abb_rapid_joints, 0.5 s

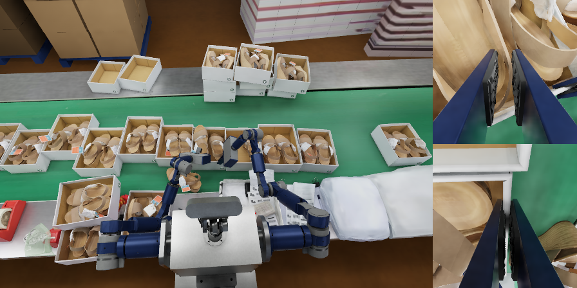R joints -47 104 88 -68 16 106 109, 503 -54 97, 2 42 -91, -100 6 0, 2. L joints -105 -119 122 -99 7 82 -15, 542 22 115, 52 -50 -69, -38 -86 34, 10. Camera -175 10 1300, 56 -3 -83, -5 -100 1
T_ROB_R: MoveAbsJ [-47.3,104.0,88.3,-68.4,15.8,105.7,108.8], vmax, fine, tool0;
T_ROB_R: g_MoveTo 2.4;
T_ROB_L: MoveAbsJ [-105.0,-119.0,121.9,-99.2,7.2,82.0,-15.1], vmax, fine, tool0;
T_ROB_L: g_MoveTo 10.4;

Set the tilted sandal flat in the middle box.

T_ROB_R: MoveAbsJ [-47.3,103.9,88.3,-68.7,15.8,105.7,109.4], vmax, fine, tool0;
T_ROB_R: g_MoveTo 0.0;
T_ROB_L: MoveAbsJ [-110.9,-120.8,121.0,-98.0,6.5,90.0,-17.2], vmax, fine, tool0;
T_ROB_L: g_MoveTo 0.0;
